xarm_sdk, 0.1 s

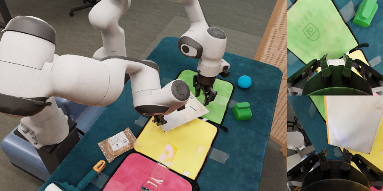R 345 6 67, -43 27 -86, 71 -49 -51, 59. L 504 186 72, 2 -6 -100, 83 -56 5, 55. Camera 653 -623 904, -34 61 -72, 87 48 0
right.set_servo_cartesian([345.3, 6.1, 67.1, -149.6, 1.2, 55.7])
right.set_gripper_position(593)
left.set_servo_cartesian([503.7, 185.7, 71.6, 177.1, 1.9, 55.6])
left.set_gripper_position(554)

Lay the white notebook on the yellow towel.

right.set_servo_cartesian([381.5, 4.5, 86.1, -150.1, -3.4, 55.7])
right.set_gripper_position(596)
left.set_servo_cartesian([495.5, 132.8, 65.4, 180.1, 3.4, 56.2])
left.set_gripper_position(556)
